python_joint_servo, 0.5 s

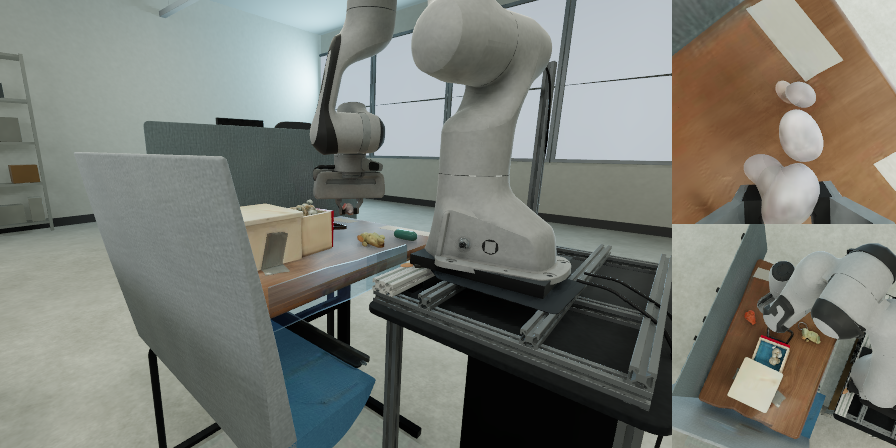R joints -14 25 -2 -148 13 173 48, 405 -142 56, 2 1 -100, -54 -84 -1, 26. Camera -238 576 229, 68 -70 -22, -72 -70 0
arm.servo_j([-0.252, 0.432, -0.043, -2.579, 0.227, 3.017, 0.835])
arm.gripper.move(0.026)

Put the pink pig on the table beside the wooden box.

arm.servo_j([-0.215, 0.404, -0.077, -2.601, 0.218, 2.994, 0.850])
arm.gripper.move(0.023)
